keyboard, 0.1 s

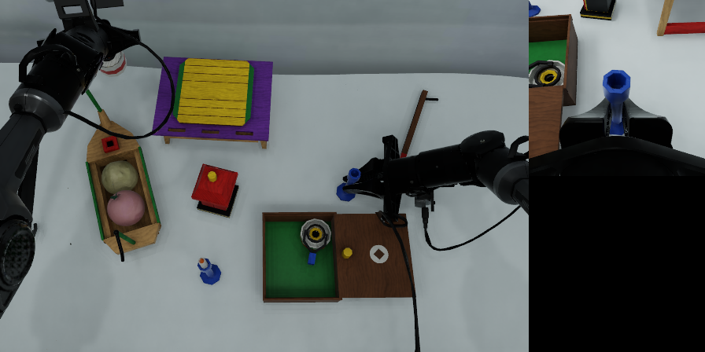R 153 748 272, -76 64 8, 10 0 99, 11. L -269 614 485, -16 67 73, -98 -5 -17, 10. Camera 791, 0 93 36, 100 0 0

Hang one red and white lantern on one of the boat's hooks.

R> x11 L> a9 f3 s1 q2 x10
